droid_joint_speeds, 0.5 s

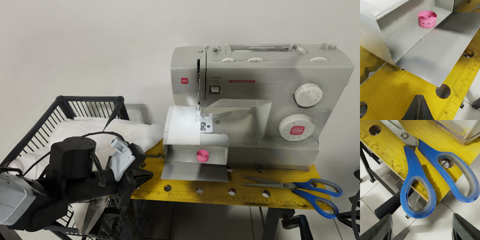R joints -43 64 22 -46 -42 -85, 176 -320 46, 48 47 -74, 69 -72 -1, 55. L joints -29 77 5 40 20 12, 230 120 47, 54 -68 -49, -78 -62 0, 0. Camera -63 -16 498, 74 11 -67, 10 -99 -6

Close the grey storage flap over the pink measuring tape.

[0.01, 0.01, 0.01, 0.00, 0.01, 0.01, 0.43, -0.14, 0.74, -0.03, 0.81, -0.13, -0.09, 1.00]
